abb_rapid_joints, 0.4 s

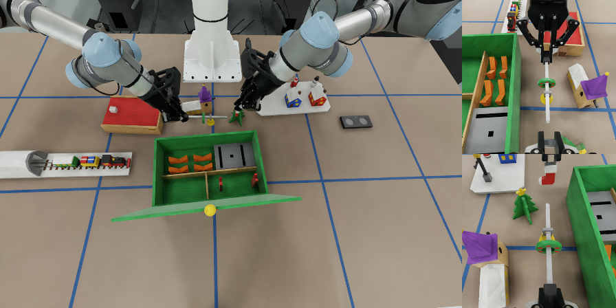R joints 31 -68 100 -51 118 -10, 379 -108 101, 0 47 -88, 100 -1 0, 17. L joints -33 -115 -104 -127 -122 8, 384 82 167, -1 -53 -85, -100 0 1, 16. Camera 804 7 707, -41 7 -91, 6 100 5
T_ROB_R: MoveAbsJ [31.1,-68.4,100.0,-51.5,118.3,-9.6], vmax, fine, tool0;
T_ROB_R: g_MoveTo 16.5;
T_ROB_L: MoveAbsJ [-33.4,-115.4,-103.7,-126.8,-122.1,7.9], vmax, fine, tool0;
T_ROB_L: g_MoveTo 15.9;

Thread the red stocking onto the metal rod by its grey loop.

T_ROB_R: g_MoveTo 0.1;
T_ROB_L: MoveAbsJ [-32.4,-115.7,-99.4,-131.3,-121.1,7.6], vmax, fine, tool0;
T_ROB_L: g_MoveTo 0.0;
